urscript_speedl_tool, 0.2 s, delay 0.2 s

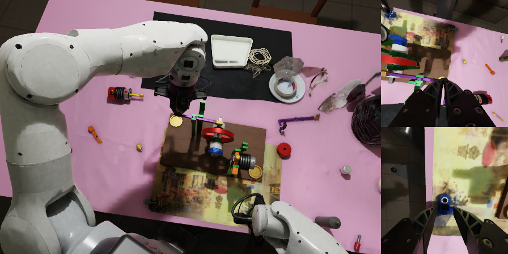R 215 924 -12, 0 100 0, 10 0 100, 31. L -39 744 306, -15 96 -25, -99 -15 3, 0. Camera 960, 0 95 33, 100 0 0

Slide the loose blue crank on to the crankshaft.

speedl(in_tool([0.001, 0.002, 0.020, 0.00, 0.00, 0.00]), a=5) # right
rq_move(157) # right
speedl(in_tool([0.000, 0.000, 0.000, 0.00, 0.00, 0.00]), a=5) # left
rq_move(255) # left
